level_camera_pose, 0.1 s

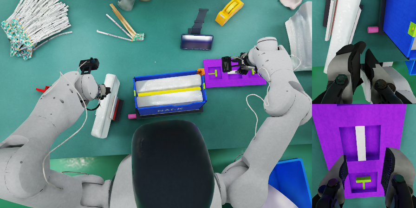R 395 1186 372, -18 98 5, -3 -6 100, 45. L -207 992 206, 13 98 16, 98 -15 11, 0. Camera 1279, 0 99 16, 100 0 0
R599797343482598505497494600045 L448748302513598516598485511000

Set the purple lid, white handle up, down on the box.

R600799343486599502495497600044
